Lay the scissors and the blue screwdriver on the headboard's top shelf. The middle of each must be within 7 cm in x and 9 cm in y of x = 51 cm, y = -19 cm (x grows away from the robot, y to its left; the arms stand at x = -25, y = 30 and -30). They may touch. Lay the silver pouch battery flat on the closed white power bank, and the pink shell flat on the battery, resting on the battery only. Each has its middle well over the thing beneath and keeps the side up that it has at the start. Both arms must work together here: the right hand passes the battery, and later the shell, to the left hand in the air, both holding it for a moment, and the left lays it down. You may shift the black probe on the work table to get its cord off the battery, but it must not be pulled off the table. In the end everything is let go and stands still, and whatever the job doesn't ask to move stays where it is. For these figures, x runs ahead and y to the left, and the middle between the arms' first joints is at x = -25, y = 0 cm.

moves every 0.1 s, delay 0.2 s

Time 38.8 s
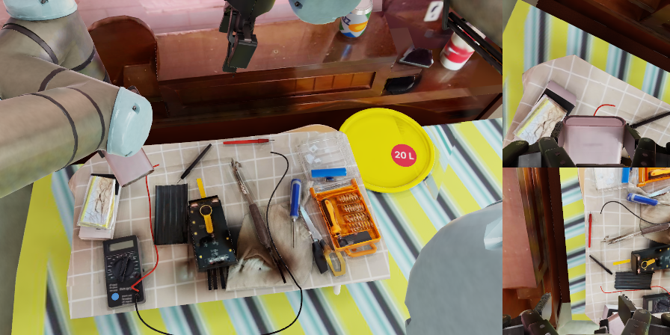C565 R495643369474596498507500400075 L443683344508599486590499544066

L483515481498523500490
L484513484498521500490
L486511485498519500490
L488509487498516500490
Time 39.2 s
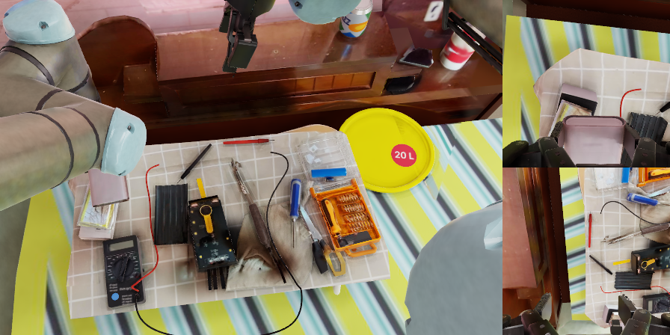C565 R495643369474596498507500400075 L436689337502598482599500513066

L491508489498513500490
L493505493499509499490
L496503495499506500490
L498501497
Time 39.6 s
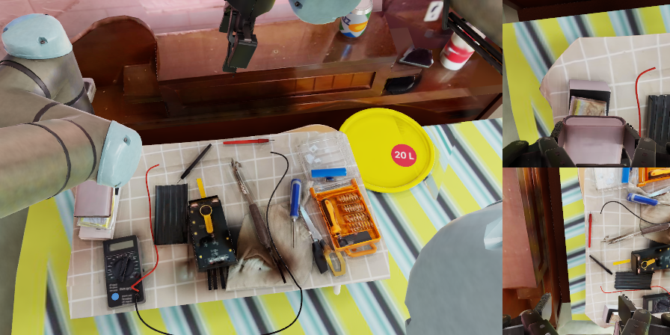C565 R495643369474596498506500400075 L433692334499598480600500498066

hold
hold
hold
hold
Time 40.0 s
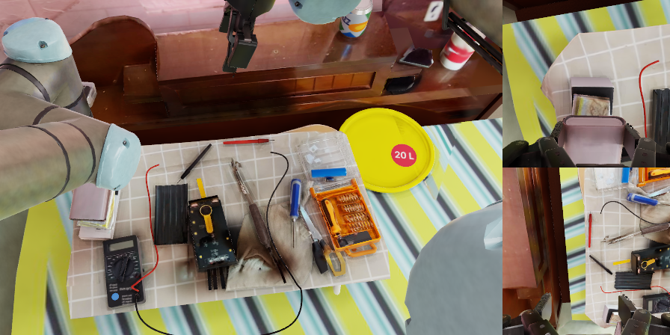C565 R495643369474596498506500400075 L432692333499598479600500495066

L500502502
L500504503
L500510502
L500513501
L499515500
L499514500
L499512499
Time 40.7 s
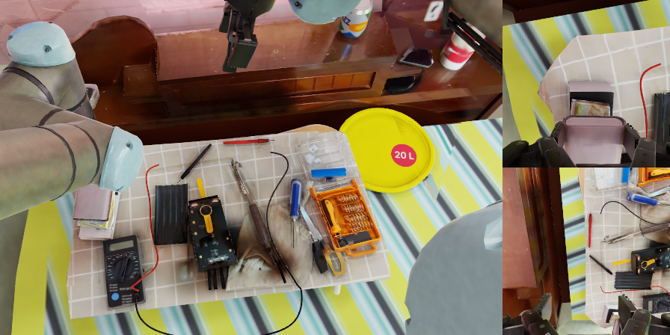C565 R495643369474596498506500400075 L433696334499598480600500495066

L499510499
L499507499
L499505500
L499503499500500500522
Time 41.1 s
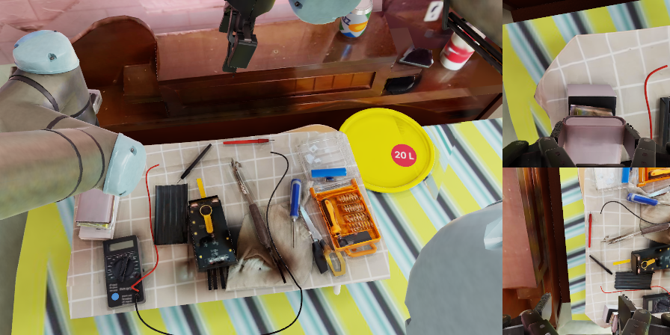C565 R495643369474596498506500400075 L433699334499598480600500495066

L499501499500500500522
L499500499500500500522
L500500500500500500516
L499494500
